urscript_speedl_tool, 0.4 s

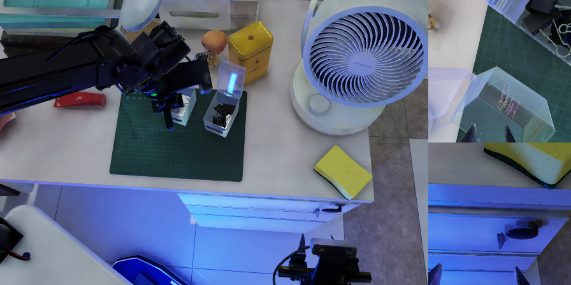R 174 748 59, 6 50 87, 100 2 -7, 53. L -115 653 349, 19 94 28, 19 25 -95, 21. Camera 735, -4 94 34, 100 5 0

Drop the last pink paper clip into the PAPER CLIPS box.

speedl(in_tool([0.000, 0.000, 0.000, 0.00, 0.00, 0.00]), a=5) # right
rq_move(101) # right
speedl(in_tool([-0.177, 0.083, -0.130, -0.02, 0.34, -0.55]), a=5) # left
rq_move(192) # left
